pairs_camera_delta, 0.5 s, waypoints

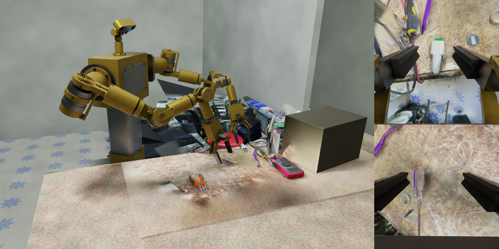R 201 179 1578, 37 88 30, -61 47 -64, 91. L 331 98 1786, 23 97 -7, -97 22 -9, 61. Camera 755, 0 -94 -34

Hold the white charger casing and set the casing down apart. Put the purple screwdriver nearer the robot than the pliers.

R: position x=+8 y=-29 z=+40 rotation rx=-1.2 ry=+0.2 rz=-4.7 | L: position x=+0 y=+0 z=+0 grip=+1
